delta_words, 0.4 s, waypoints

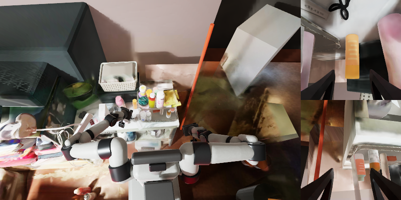R 251 1111 443, -16 79 60, -97 -1 -25, 52. L -168 1121 580, 28 69 67, -92 0 38, 48. Camera 1225, -1 86 51, 100 1 0

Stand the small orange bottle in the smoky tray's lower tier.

R right 2 down 1 near 1 tipaway 0 close 1 L right 1 up 1 away 6 tipaway 1 open 1
